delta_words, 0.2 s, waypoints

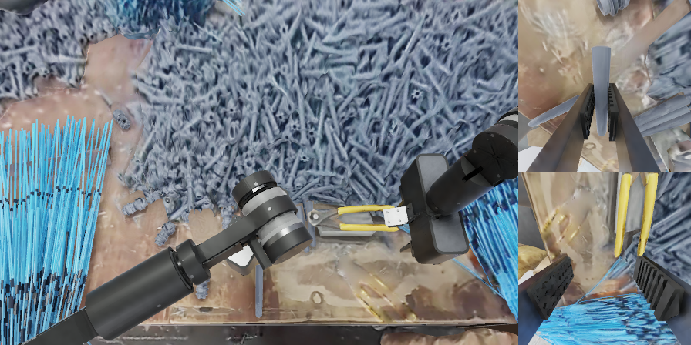R 245 622 178, 0 100 0, -1 0 100, 60. L -8 710 173, 1 100 0, 50 0 87, 13. Camera 746, -1 91 42, 100 1 0

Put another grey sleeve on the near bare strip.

R right 0 tipaway 0 close 1 L right 10 up 26 near 12 cw 8 close 13
